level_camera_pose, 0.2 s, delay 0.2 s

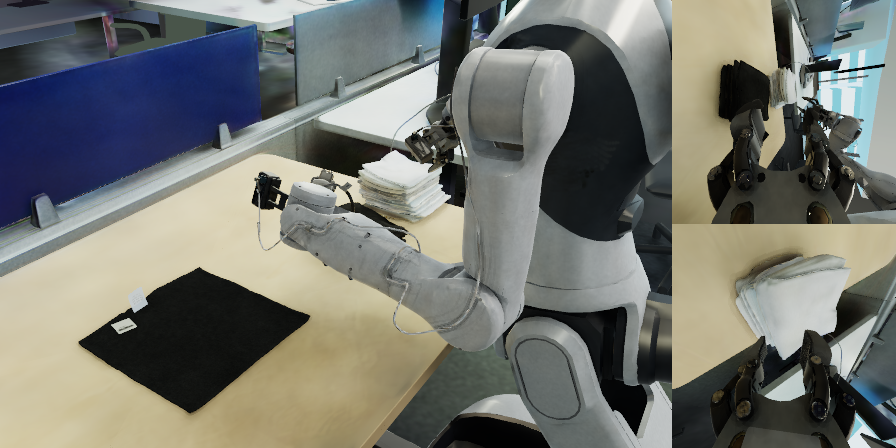R 217 596 1395, -39 86 33, -53 -50 68, 47. L -31 534 1112, 8 26 96, 28 -93 23, 51. Camera 740, 0 48 88, 100 1 0
R554649599461586533447450568047 L492633528508526596528407523051

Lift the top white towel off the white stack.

R556654599464587535438450560046 L497634534515513598512401511050
